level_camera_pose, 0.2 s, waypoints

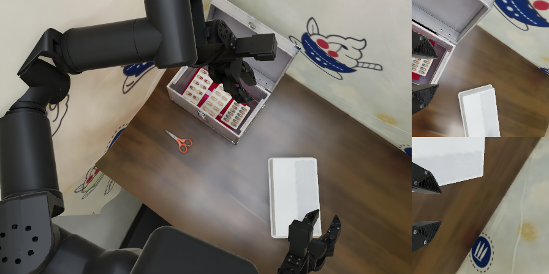R 319 951 -21, 56 58 59, 82 -47 -31, 42. L 106 829 286, 48 86 -16, -17 -9 -98, 40. Camera 1085, 0 98 20, 100 0 0
R580738245556558559582453469042 L526707321548586484483491402040

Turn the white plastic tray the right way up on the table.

R577740242557558559582451470033 L530711319546587481477491403031
